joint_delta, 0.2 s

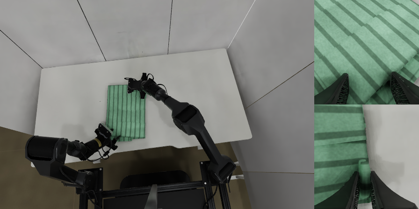R joints 35 145 -116 -10 34 -41, 494 42 24, 45 25 -86, 89 -15 42, 12. L joints -9 101 -5 34 -42 3, 212 190 24, 46 -46 -76, -70 -71 0, 50. Camera 19 -30 983, 34 -2 -94, -6 -100 0

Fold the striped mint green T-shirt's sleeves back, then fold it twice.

R500500500500500500488 L498510499492508506501
